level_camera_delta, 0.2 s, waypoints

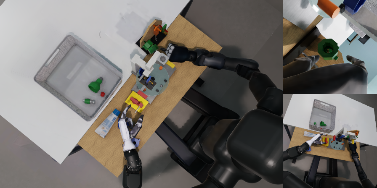R 89 1257 341, -84 45 30, -55 -71 -45, 55, tips -30 88 162, -35 159 176, -32 94 110, -52 98 108, -68 101 103. L -21 1168 41, 67 3 74, -74 -6 68, 58, tips -7 102 161, -6 181 165, 9 105 109, 27 109 111, 48 115 108. Camera 1351, 0 99 10, 100 0 0

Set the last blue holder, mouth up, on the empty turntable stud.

R514496498500501499506t500500500i500500500 L489516465493505511503t500501500i500499500l500500500
